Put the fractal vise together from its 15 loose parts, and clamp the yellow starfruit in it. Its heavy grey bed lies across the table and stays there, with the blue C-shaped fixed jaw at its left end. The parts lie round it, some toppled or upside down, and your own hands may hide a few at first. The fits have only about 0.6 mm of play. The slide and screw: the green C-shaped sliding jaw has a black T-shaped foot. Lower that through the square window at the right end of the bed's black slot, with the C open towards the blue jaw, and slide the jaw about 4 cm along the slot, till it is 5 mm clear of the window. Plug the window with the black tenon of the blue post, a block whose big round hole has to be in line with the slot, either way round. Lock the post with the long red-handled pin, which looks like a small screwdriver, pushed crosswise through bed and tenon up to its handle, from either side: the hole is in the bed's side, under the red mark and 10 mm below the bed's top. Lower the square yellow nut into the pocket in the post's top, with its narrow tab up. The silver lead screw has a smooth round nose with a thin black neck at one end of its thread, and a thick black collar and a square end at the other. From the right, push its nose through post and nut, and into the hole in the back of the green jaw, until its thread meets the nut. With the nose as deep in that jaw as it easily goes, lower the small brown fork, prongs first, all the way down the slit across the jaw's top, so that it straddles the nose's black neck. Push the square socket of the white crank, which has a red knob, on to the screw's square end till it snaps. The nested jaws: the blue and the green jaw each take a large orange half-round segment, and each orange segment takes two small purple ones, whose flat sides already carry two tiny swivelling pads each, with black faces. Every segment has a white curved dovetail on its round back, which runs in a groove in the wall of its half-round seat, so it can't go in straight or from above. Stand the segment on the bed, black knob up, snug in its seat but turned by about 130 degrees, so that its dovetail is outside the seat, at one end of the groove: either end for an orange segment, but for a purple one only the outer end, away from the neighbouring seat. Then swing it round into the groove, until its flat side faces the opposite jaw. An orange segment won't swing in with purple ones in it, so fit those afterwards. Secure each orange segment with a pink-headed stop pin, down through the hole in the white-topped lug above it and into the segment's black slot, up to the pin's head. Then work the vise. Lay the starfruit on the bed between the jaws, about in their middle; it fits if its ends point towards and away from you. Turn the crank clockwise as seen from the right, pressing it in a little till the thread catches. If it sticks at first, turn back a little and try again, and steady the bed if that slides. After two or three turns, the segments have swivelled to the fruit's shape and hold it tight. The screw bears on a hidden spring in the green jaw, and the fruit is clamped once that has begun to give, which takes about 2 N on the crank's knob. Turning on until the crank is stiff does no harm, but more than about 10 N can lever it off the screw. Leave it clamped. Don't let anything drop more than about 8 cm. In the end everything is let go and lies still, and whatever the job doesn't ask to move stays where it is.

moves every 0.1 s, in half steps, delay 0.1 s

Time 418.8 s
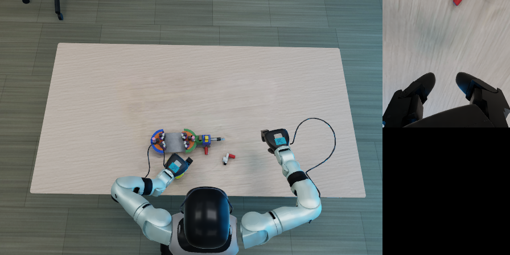C572 R584761322499600502457498590030e595708263 L492790299501600501580498560084e448728273

L495512496
L497508495
L495506493499500502460
L495504493499500502460
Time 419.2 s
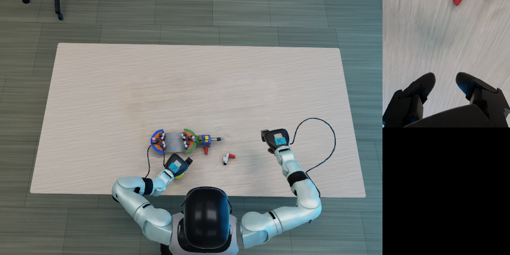C572 R584761322499600502457498590030e595708263 L492791299501600502580498560081e449729273

L495506493497500503460
L495506493497500503460
L497506495496500502460
L497504495497500500460
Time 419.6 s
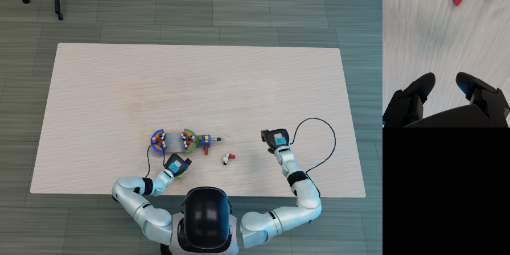C572 R584761322499600502457498590030e595708263 L492791299501600502580498560056e448729273

L497504495497500500460
L497504495
L497504495
L497504495
L498504496
L498504496
L498504496
L498504496
L498504496
L498498499
L497492500
L497478503500502500490
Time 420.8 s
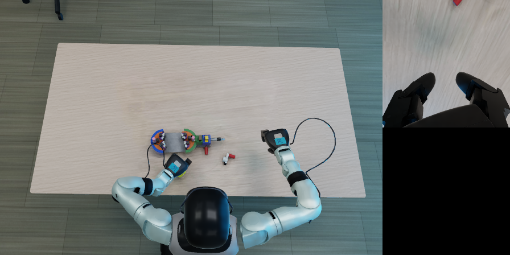C572 R584761322499600502457498590031e595708263 L492791299501600502580498560056e448728273

L499466507
L504444522504512495490
L507430532504520493490
L502418547504532493490
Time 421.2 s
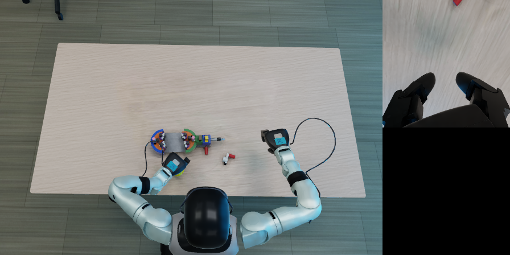C572 R584761322499600502457498590031e595708263 L490786301499600501582500558056e446723273

L502414552501540493490
L498428570502548491490
L493444579502552491490
L494482569502542491490
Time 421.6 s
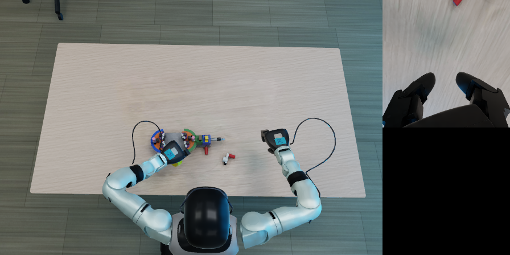C572 R584761322499600502457498590031e595708263 L488773312502600500595498532056e446714276

L494506556504532493490
L494516537505516494490
L493514523505504497490
L496502517505498497490
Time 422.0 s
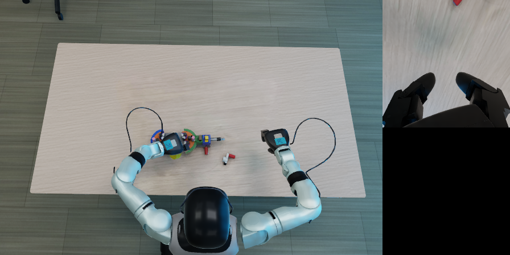C572 R584761322499600502457498590031e595708263 L487777317504600498598497518056e451716280

L505492515505498497490
L505488515505498497490
L507486514505498497490
L507486514507500495490
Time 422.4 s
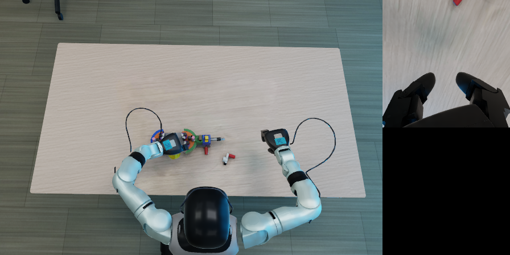C572 R584761322499600502457498590031e595708263 L487778317503600499598497518056e451717281

L507486514507500495490
L505486512504500495490
L505488510
L503492508
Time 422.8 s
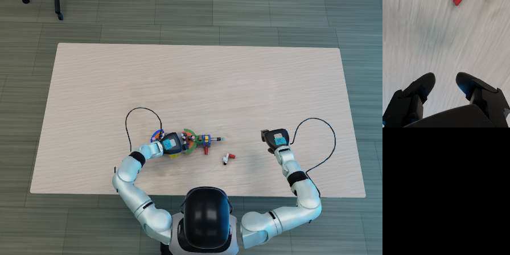C572 R584761322499600502457498590031e595708263 L487777318504600500598496518056e451717281

L505496504
L503498503
hold
hold
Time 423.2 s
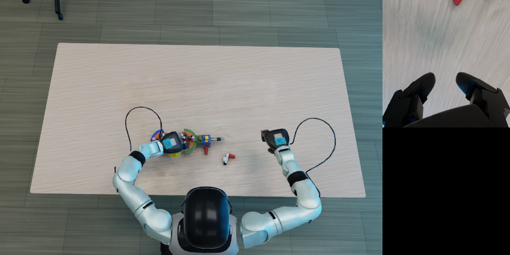C572 R584761322499600502457498590031e595708263 L488776318505600500598495518056e452716281

hold
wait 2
L497504500502504501490
L497508500500510503490
L494514498499516507490
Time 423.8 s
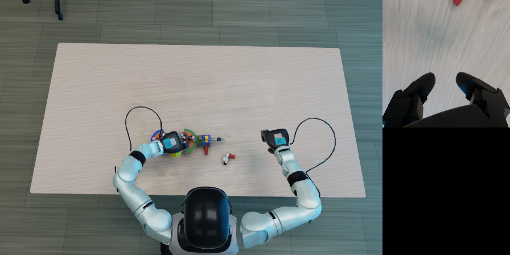C572 R584761322499600502457498590031e595708263 L488776319506600501598494516056e453717282

L490520496499520510490
L487518497499516510490
L487518497499512510490
L487518497499508507490
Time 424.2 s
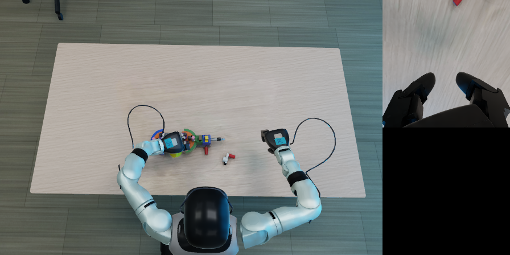C572 R584761322499600502457498590031e595708263 L488778319503600500600497508056e455718283

L490520496499504504490
L490522496
L490524494
L491524495
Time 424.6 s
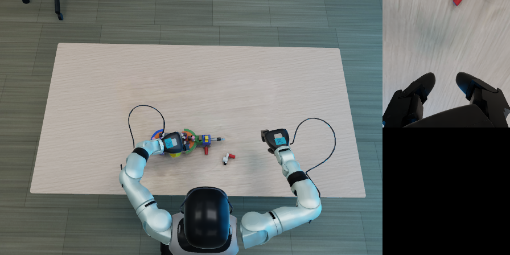C572 R584761322499600502457498590031e595708263 L488780319503600501600497506056e456719284

L490524496
L490524494
L490522494498502506490
L490520494498502506490
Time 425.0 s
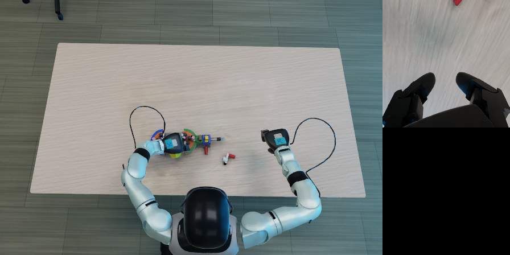C572 R584761322499600502457498590031e595708263 L488783319503600501600497506056e458721284

L490516494
L488512492
L491510492
L491510492
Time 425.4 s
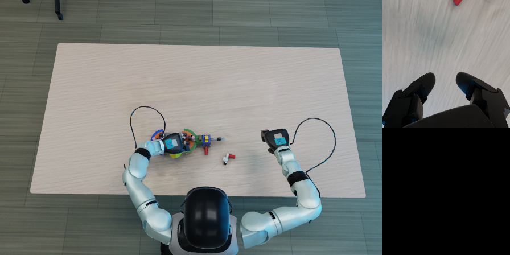C572 R584761322499600502457498590031e595708263 L488784319503600501600497506056e458722284

L491510492
L492508493
L495504496
L497502497
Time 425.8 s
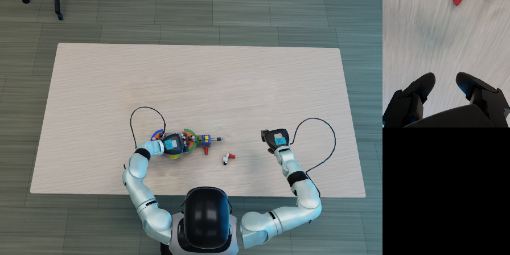C572 R584761322499600502457498590031e595708263 L487785319501600500600499505056e458722284

hold
L498502499500500500519
L500502500500500500519
L500502500500500500516
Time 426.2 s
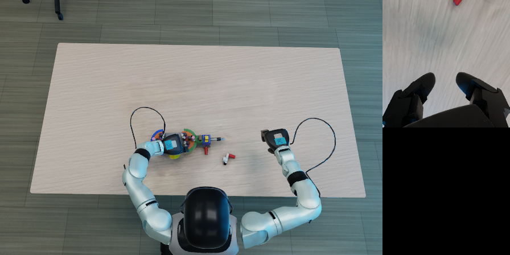C572 R584761322499600502457498590031e595708263 L487785318501600499600499505058e458722284

L500500503503500500511
L502500501500500500508
L500500500500500500507
L500502494500500500506
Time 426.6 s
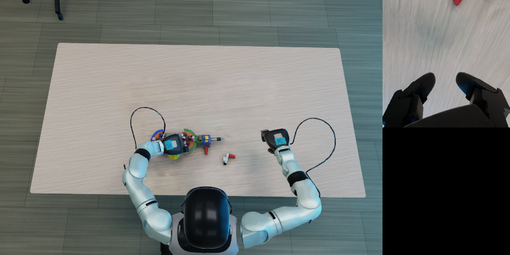C572 R584761322499600502457498590031e595708263 L487785318501600500600499505065e458722284

L500502487500500500506
L502504476500500500505
L506506463499500502505
L510508458499500502505
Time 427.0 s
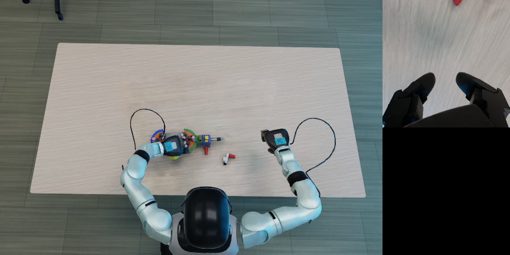C572 R584761322499600502457498590031e595708263 L487785316501600501600499506065e456722283

L508508457497500500505
L513506466498502499505
L512502476500502497505
L509500487501502498505
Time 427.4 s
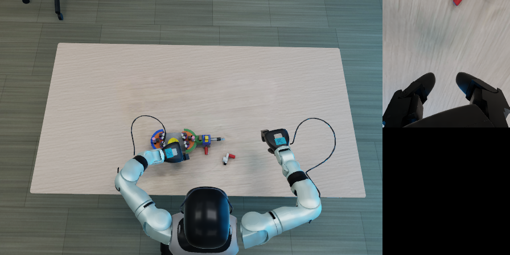C572 R584761322499600502457498590031e595708263 L488787310500600499600500506066e452721280

L505500491500500500505
L504498495500500500460
L503498497498500499460
L504498498498502499462
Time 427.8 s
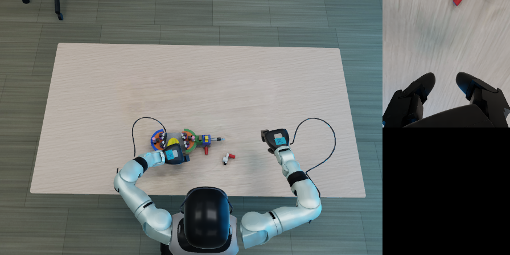C572 R584761322499600502457498590031e595708263 L488787309500600500600500506044e452721280

L504498498498502499477
L504498501501500498488
L503498503501500498495
hold
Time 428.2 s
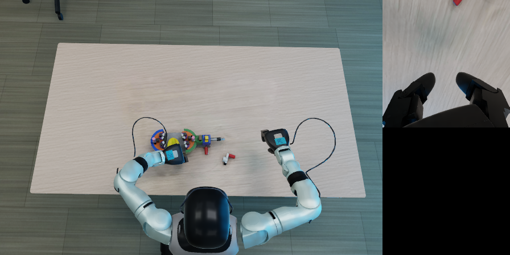C572 R584761322499600502457498590031e595708263 L488787309500600500600500505022e452721280

hold
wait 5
L499500502
L499500504
L499500510
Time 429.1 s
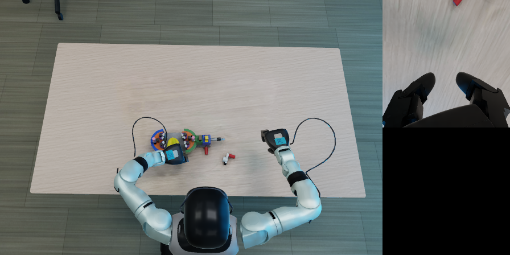C572 R584761322499600502457498590031e595708263 L489787309501600499600499505022e452721280

L500500516
L498498514
L498496517
L499496520
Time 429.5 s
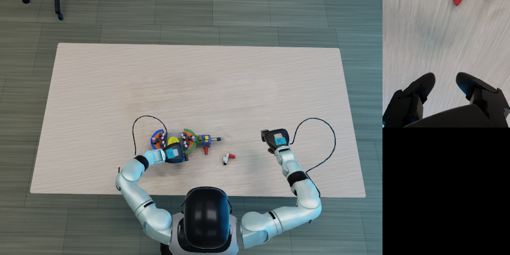C572 R584761322499600502457498590031e595708263 L489787310500600499600500504022e453722281

L500496518
L497496519
L499496520
L497496519
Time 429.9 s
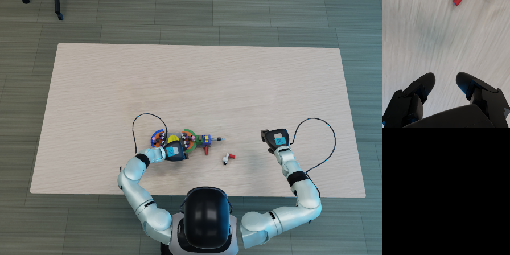C572 R584761322499600502457498590031e595708263 L489787313500600499600500504022e455722282

L497496519
L497496519
L498496517
L497496519
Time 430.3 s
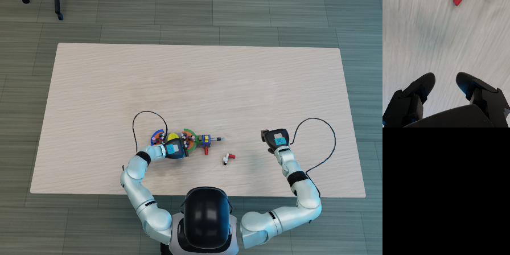C572 R584761322499600502457498590031e595708263 L489787315501600499600499504022e457723283

L496496520
L497496519
L494498519
L494498519
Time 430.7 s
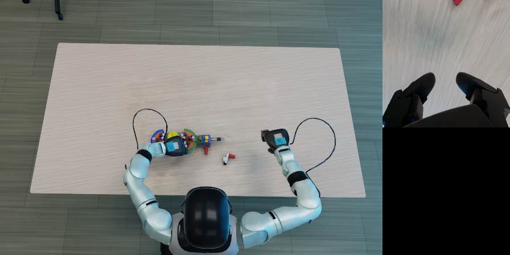C572 R584761322499600502457498590031e595708263 L489787317501600499600499504022e459724284

L494498516
L493496515
L494496513
L494498510
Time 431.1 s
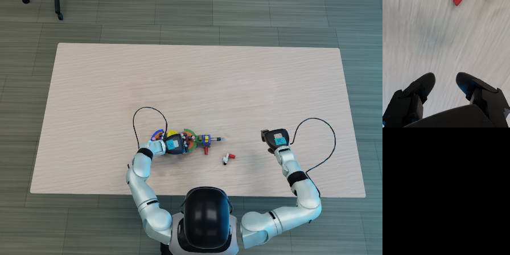C572 R584761322499600502457498590031e595708263 L489787319501600499600499504022e461725285

L495498506
L496498505
L496498505
L496498505
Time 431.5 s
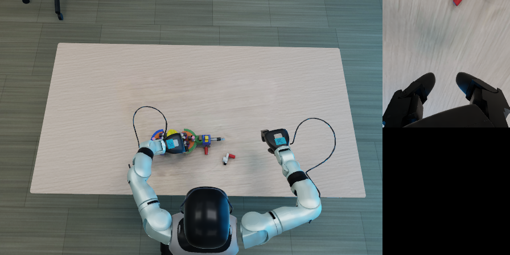C572 R584761322499600502457498590031e595708263 L489787320501600499600499504022e462725285

L496498505
hold
hold
hold
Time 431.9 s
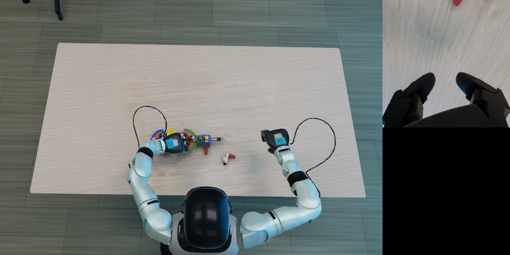C572 R584761322499600502457498590031e595708263 L488787320501600499600500505022e462725285

hold
R484508497499508504540 L501498496
R468518494501516508540 L501498490
R427544484499536520536 L503490479
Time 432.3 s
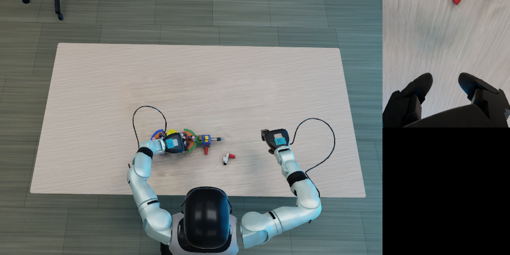C572 R583762322499600502460498592044e595709263 L488787320500600499600500505022e461724285

R395562478498552530525 L504482471500498500500
R379576469494568534517 L502462476500484497500
R380578465494574534512 L502446486500472497500
R396578468495570527509 L488424505501448496500
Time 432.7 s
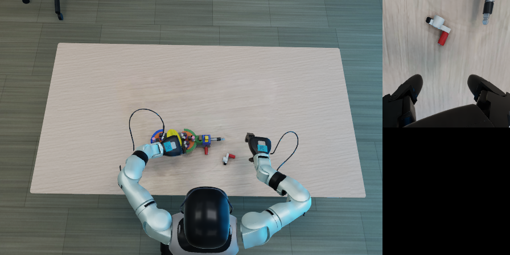C572 R563774318480598503490495599067e591720267 L485783317498600499599502512022e454719282

R407576476496564523507 L476410519501430496500
R447556491498544511506 L465404525500414494500
R477542499499528504506 L462402528500408494500
R497518503503510500505 L458402530501404496500
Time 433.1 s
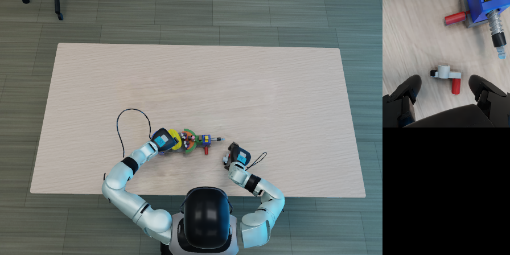C572 R547787314468594509524499597070e578739269 L477767320498600500584501554022e445710274

R494510498502502501505 L455402530503402497500
R496500499503498500505 L448402532501400498500
R496500499501498498505 L444402531501398498500
R494500498500496500505 L444408531501402498500
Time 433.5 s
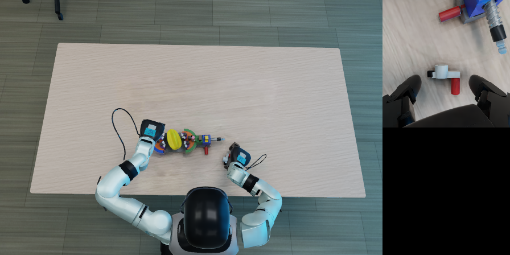C572 R547789314468594510528499596070e576741268 L469750326499600500539500592022e443703270

R493500496500496500505 L447412528501408498500
R493500496500496500505 L456434523503430500500
R493498499502498501505 L462452517504448501500
R496498499501498498505 L479476509503472500500
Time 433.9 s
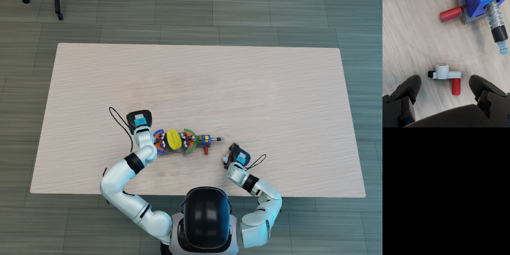C572 R547789314468594510527499596070e576741268 L460736331500600499487501599022e447699275

R497500500501498498505 L489486506504488501500
R500500500500500500505 L495494503
R500500500502500501505 L499494504
R500500500502500501505 L499494504
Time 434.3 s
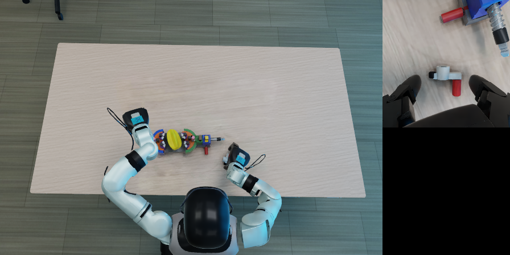C572 R546789313469594510526499596070e576741268 L459735331500600499481501598022e448698276

R502500501500500500505 L499494504
R502498501500500500505 L500494506
R502498501500500500505 L500496503
R502500501500500500505 L500498503
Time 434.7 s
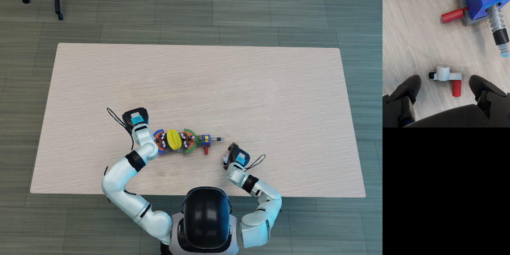C572 R546789313468594510526498596070e576741268 L459735331499600500481500598022e448699276

R500500500500500500505
R500500500500500500505
R500500500500500500505
R500500500500500500505
